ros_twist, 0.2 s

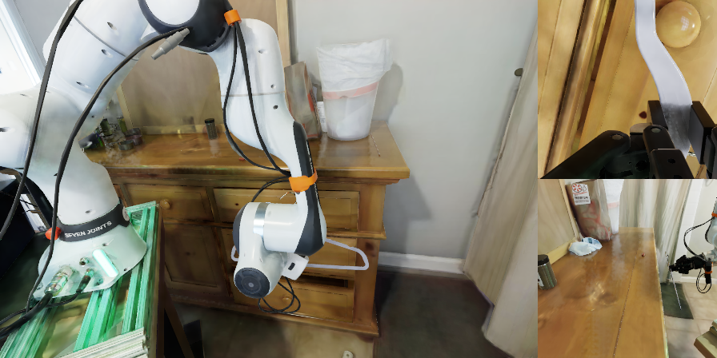R 449 39 -153, 51 79 -33, -4 41 91, 20. Camera 230 -579 348, 25 86 -45, 94 -33 -11

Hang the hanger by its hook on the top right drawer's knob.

twist: {linear: {x: 0.017, y: 0.039, z: -0.119}, angular: {x: 0.20, y: -0.12, z: -0.02}}
gripper: {position: 0.000}
